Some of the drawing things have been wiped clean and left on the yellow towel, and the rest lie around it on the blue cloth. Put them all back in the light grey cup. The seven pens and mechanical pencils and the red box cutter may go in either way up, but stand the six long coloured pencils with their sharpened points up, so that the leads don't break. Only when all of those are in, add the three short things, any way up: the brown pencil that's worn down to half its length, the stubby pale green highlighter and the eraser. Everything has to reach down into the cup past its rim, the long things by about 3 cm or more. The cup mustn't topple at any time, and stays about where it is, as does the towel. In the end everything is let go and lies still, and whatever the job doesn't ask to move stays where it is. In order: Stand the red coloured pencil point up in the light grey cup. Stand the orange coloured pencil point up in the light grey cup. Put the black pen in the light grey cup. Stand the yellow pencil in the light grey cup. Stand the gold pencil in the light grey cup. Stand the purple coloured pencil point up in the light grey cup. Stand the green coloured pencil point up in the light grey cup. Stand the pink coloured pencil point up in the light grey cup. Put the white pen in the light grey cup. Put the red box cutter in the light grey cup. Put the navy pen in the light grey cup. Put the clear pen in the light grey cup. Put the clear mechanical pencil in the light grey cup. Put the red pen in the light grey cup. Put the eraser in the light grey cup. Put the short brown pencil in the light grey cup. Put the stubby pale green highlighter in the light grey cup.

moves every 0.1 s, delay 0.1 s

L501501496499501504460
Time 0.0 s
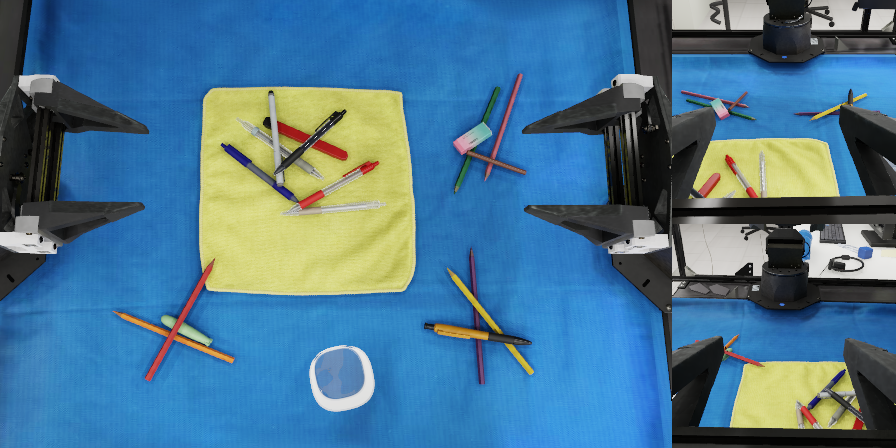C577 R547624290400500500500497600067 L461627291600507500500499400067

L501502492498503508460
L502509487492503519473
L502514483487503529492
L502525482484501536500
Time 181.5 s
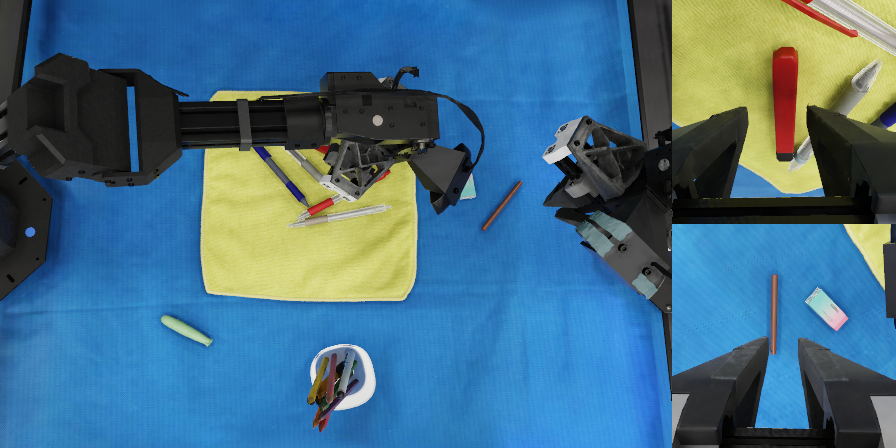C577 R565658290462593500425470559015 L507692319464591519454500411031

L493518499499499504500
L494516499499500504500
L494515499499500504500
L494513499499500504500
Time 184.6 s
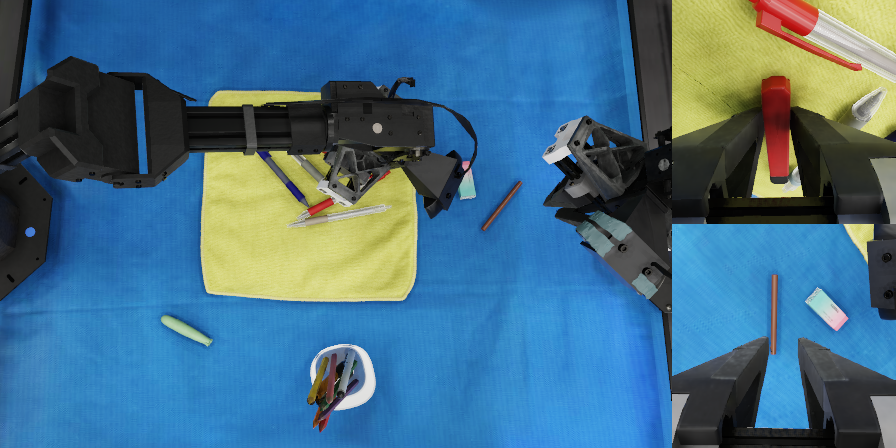C577 R565658290462593500425470559015 L505697319461590518455498411012

L501500500500500500489
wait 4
L500493499
L500487498
L499472491499501500490
L499456485497502499490
L500441472485510495490
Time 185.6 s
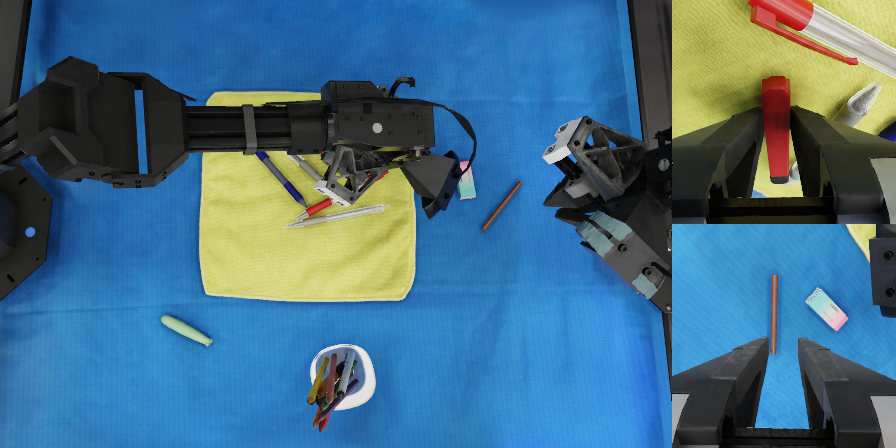C577 R565658290462593500425470559015 L503694318457589516456495410012

L502432461474517492490
L502433453466522489490
L500439449464523489490
L500444447464524487490
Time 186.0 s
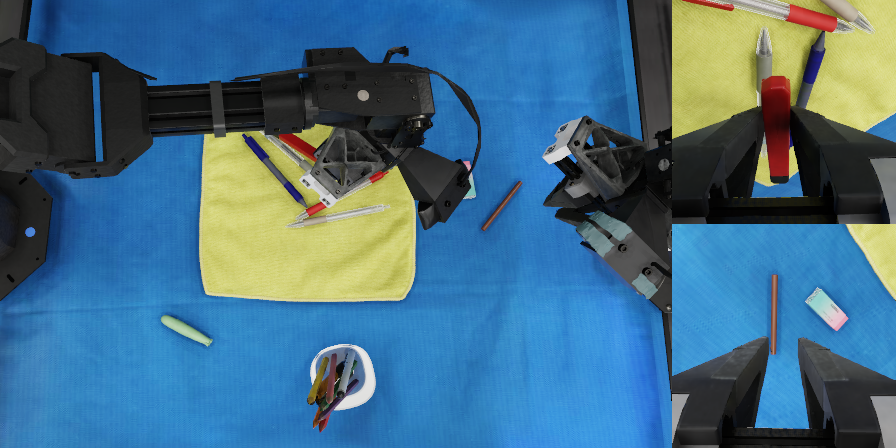C577 R565658290462593500425470559015 L504675303467594492435471430012

L499445447464523485490
L500447446465522483490
L500448444465522481490
L501452442465522479490
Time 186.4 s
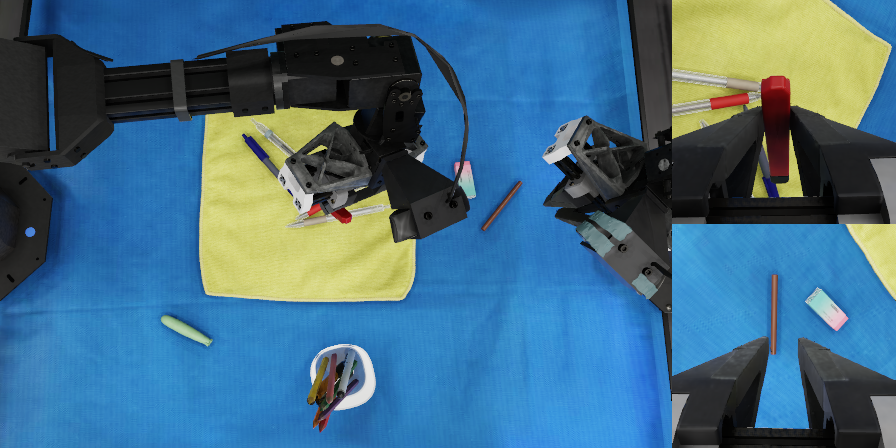C577 R565658290462593500425470559015 L504660285477589460414462466012

L501453441464522476490
L502457440464521474490
L502459440464519472490
L502462435470515476490
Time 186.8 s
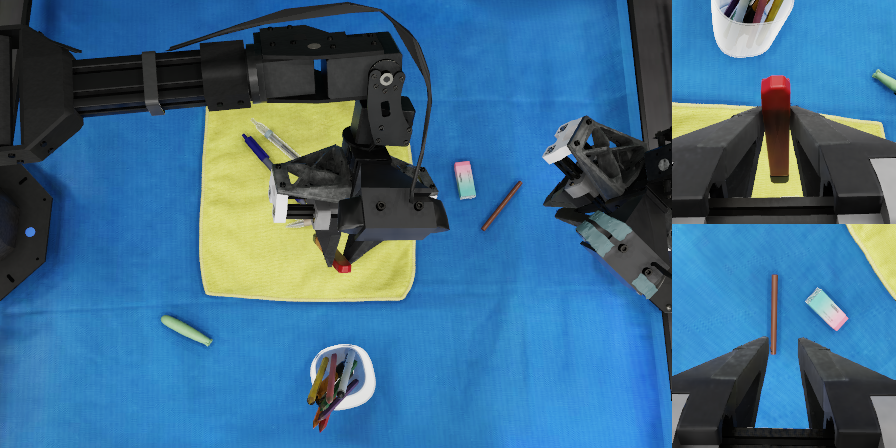C577 R565658290462593500425470559015 L506649268487571431401484502012

L501465430475512480490
L500477435485507487490
L498490443492504493490
L497498463496502496490
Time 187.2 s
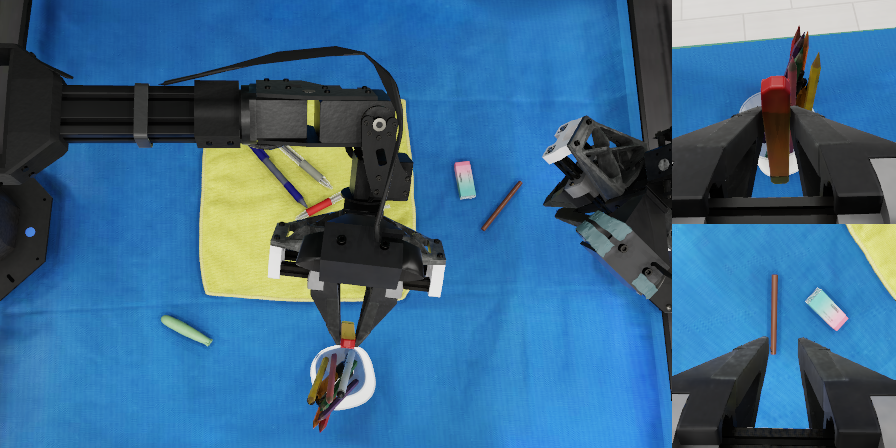C577 R565658290462593500425470559015 L507644248491559420401501512012

L497500479497502497490
L497497490498501498490
L498494494
L498492494
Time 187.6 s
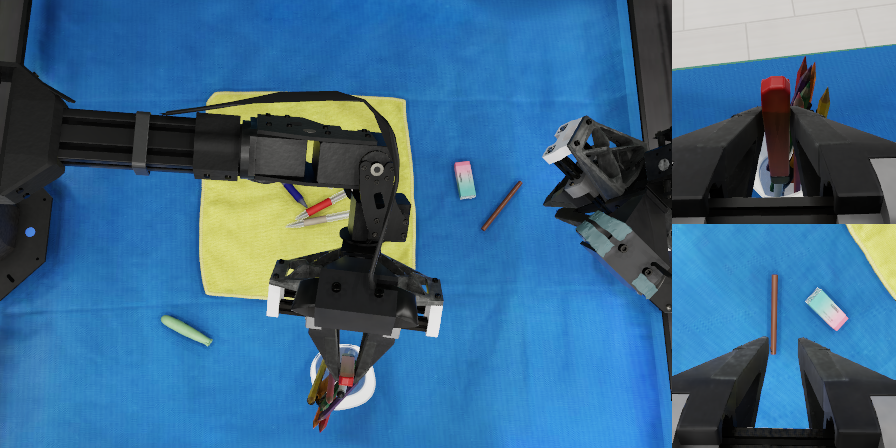C577 R565658290462593500425470559015 L507647244491558419401502513012

L498491494498501498490
L497491494498501498490
L497491494
L498491496
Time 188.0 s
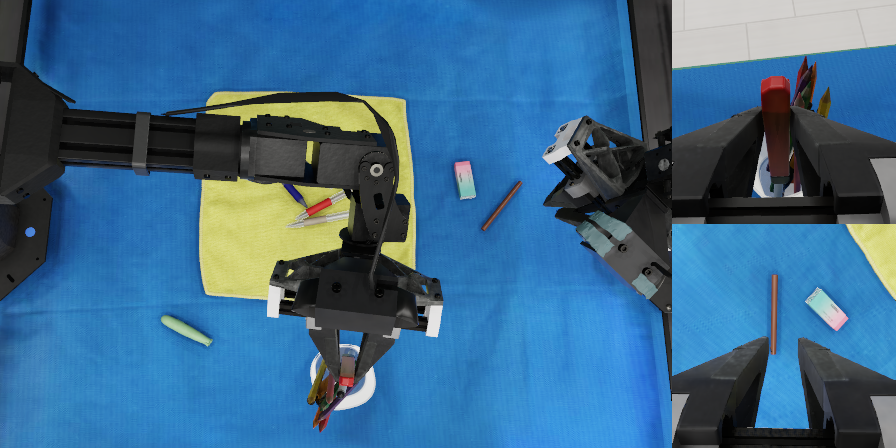C577 R565658290462593500425470559015 L507647244491558419401502512012

L498492496
L498495497
L499497498
hold
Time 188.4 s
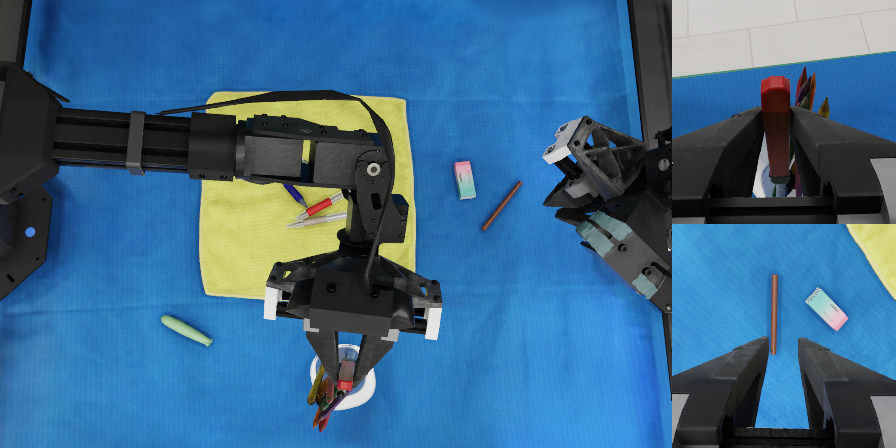C577 R565658290462593500425470559015 L507645243491557418401503513012

hold
hold
L499504500
L498507499
L499517500
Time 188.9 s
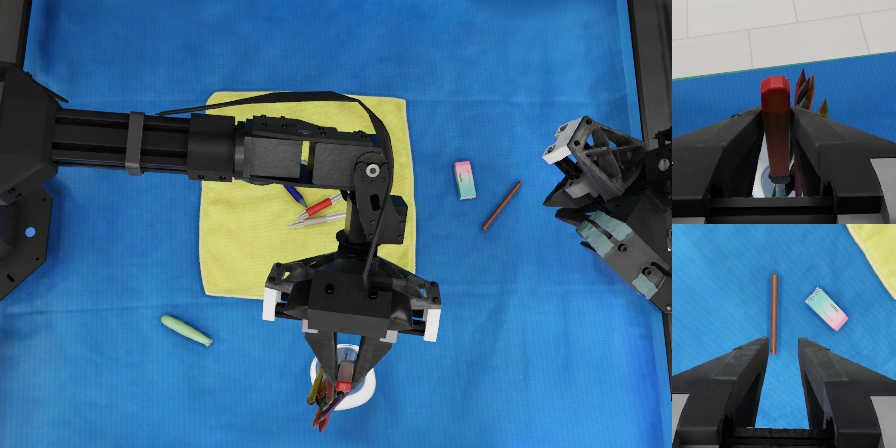C577 R565658290462593500425470559015 L506646243491557418401503513012

L499525501
L499530502
L500535504
L501538505
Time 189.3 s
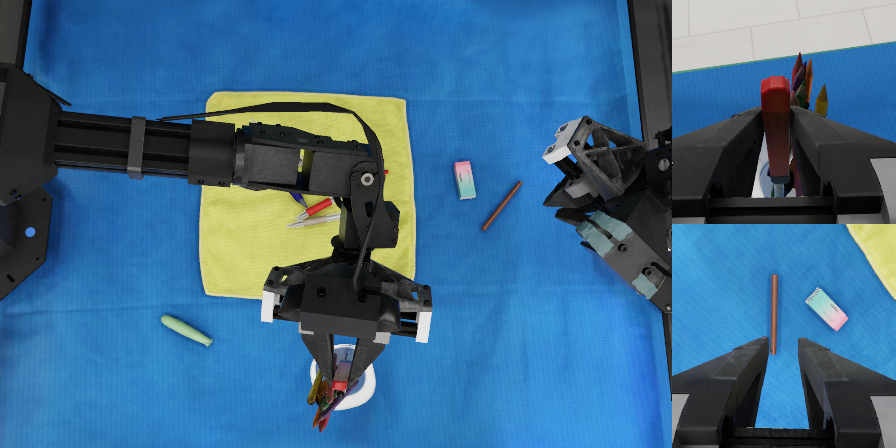C577 R565658290462593500425470559015 L506652243492557418401506514012

L501540504
L501537503
L501534503
L500526503
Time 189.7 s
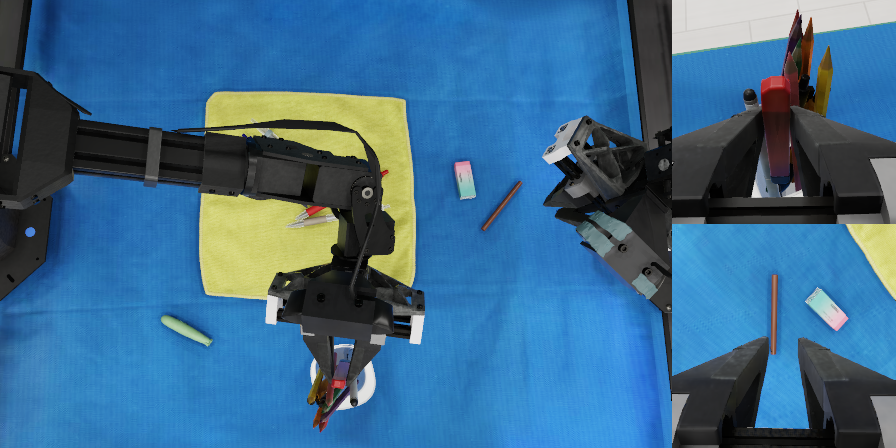C577 R565658290462593500425470559015 L506662243492557418401506514012

L500522503
L500515503
L500512503
L500510503
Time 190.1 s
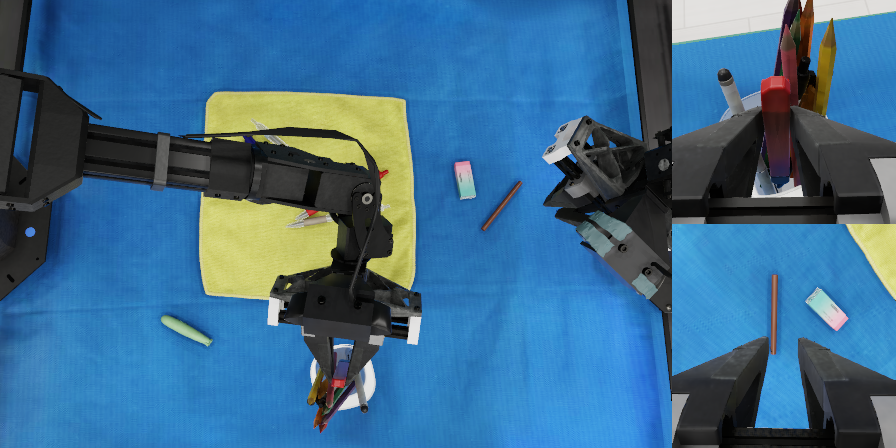C577 R565658290462593500425470559015 L506665243492557418401506514012

L500510503
L500510503
L501509503
L501507503
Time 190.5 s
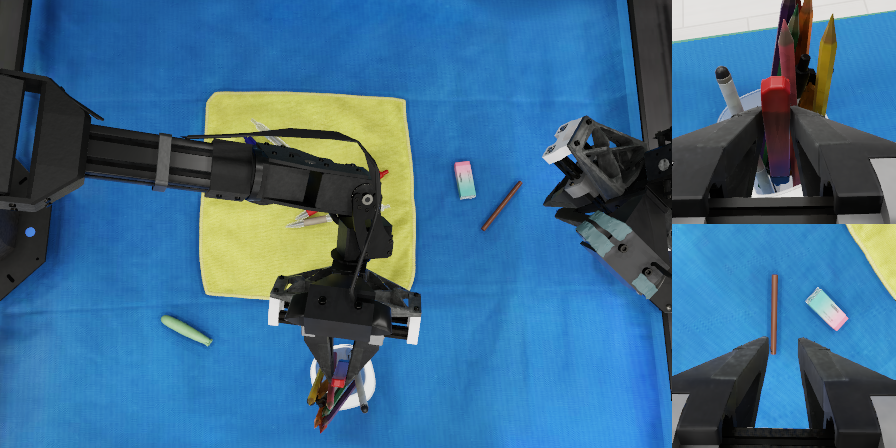C577 R565658290462593500425470559015 L506667243491557418401505514012

L501505503
L501501503
hold
hold
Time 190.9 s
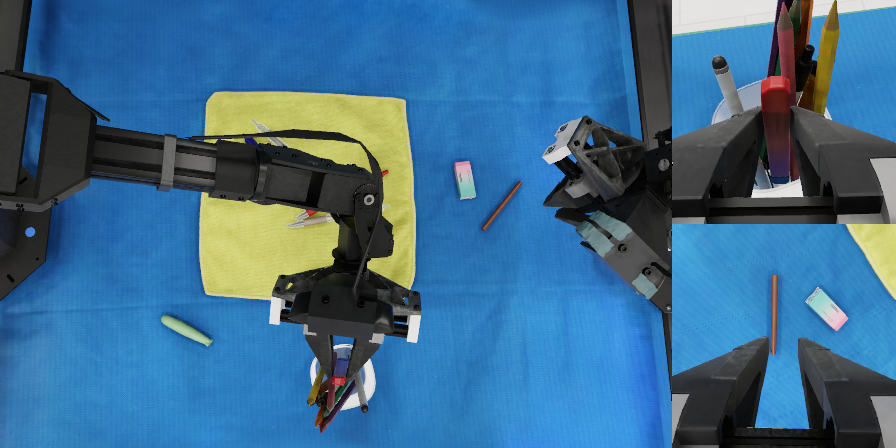C577 R565658290462593500425470559015 L506668244491557418401504513012

hold
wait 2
L500500500500500500514
L500500500500500500511
L500500500500500500509
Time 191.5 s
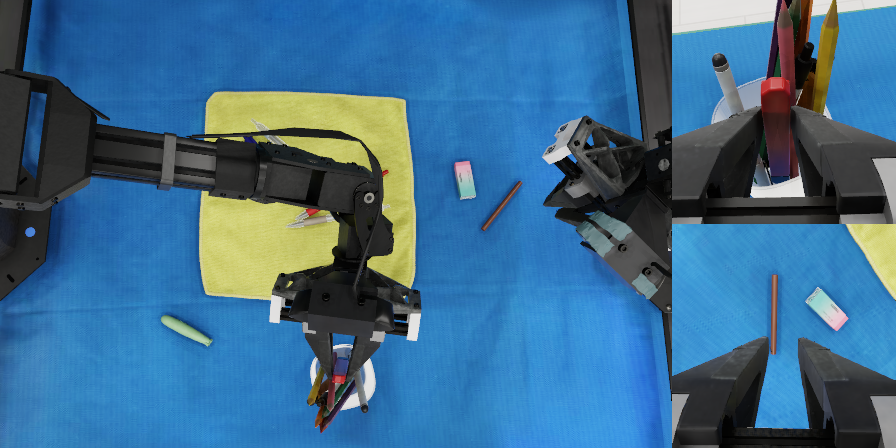C577 R565658290462593500425470559015 L506668244491557418401504513022

hold
hold
hold
L502495505
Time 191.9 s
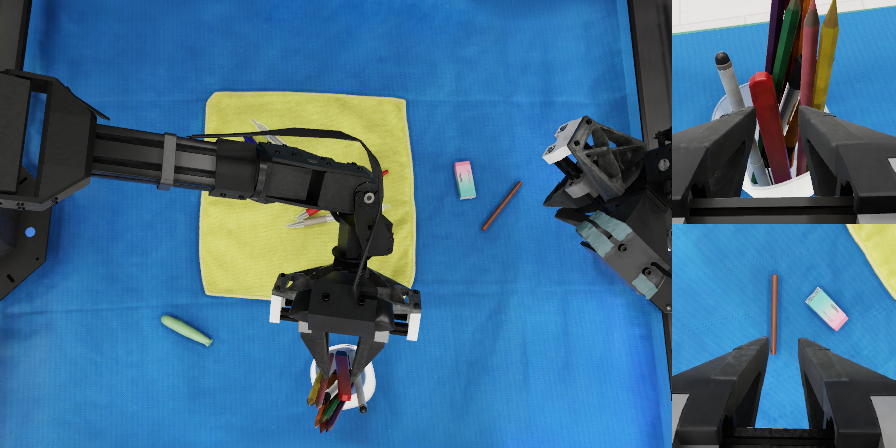C577 R565658290462593500425470559015 L506668244491557418401504513022

L505491511
L506486529509498507500
L506485544518496514500
L501491553528494518505
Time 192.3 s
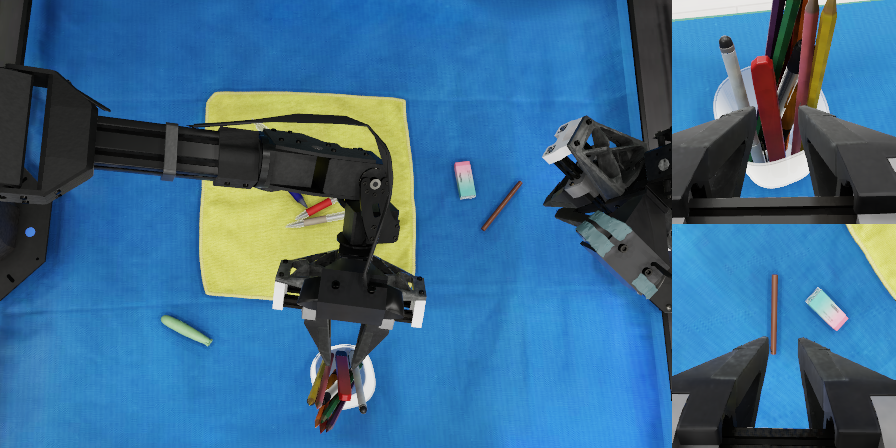C577 R565658290462593500425470559015 L507664252487563424401493511022

L495498555534493519505
L490505553537491518500
L487509553538490516500
L486514553538488512500
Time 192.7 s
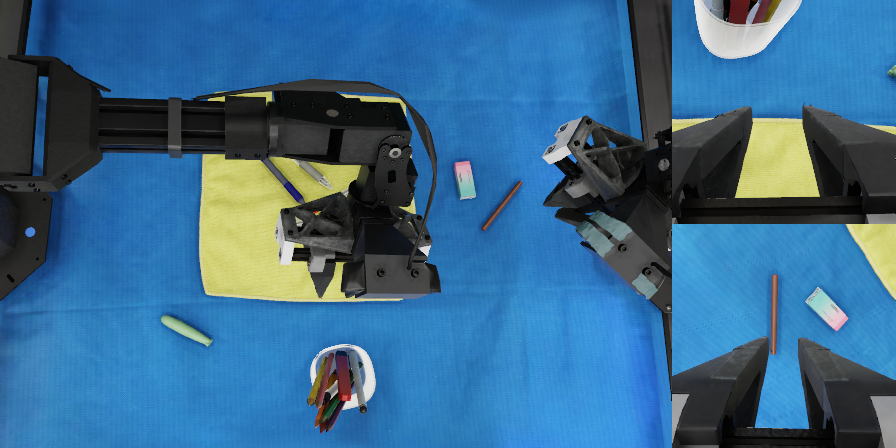C577 R565658290462593500425470559015 L503667271475585453406467491026

L485516552539487510500
L483519551539486506500
L482519548540486503500
L483521543540487500500
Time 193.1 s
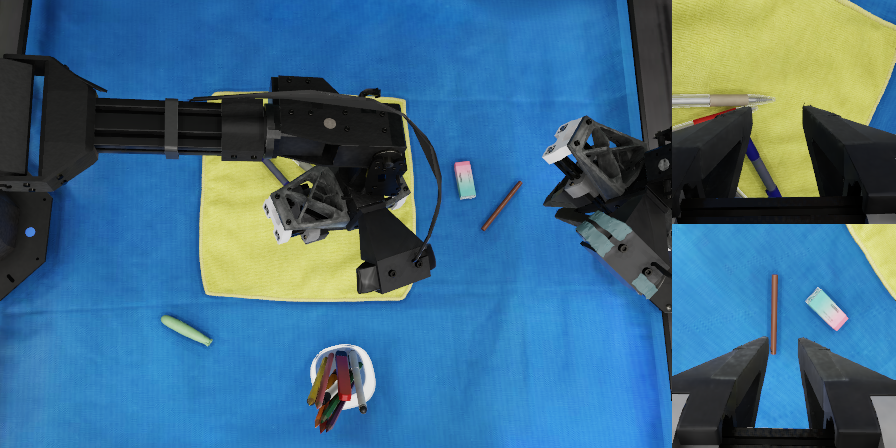C577 R565658290462593500425470559015 L497676290468594490416467456026

L485522538540488497500
L488521530534491495500
L492520524528494495500
L496514516517497495500
